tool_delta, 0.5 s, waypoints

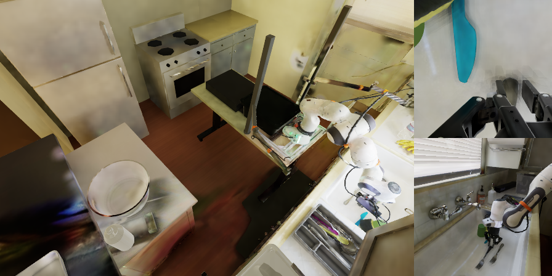R 1061 1330 480, 13 99 9, -58 0 82, 28. Camera 1348, 0 78 62, 100 0 0

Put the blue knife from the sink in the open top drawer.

R500502498500500500507
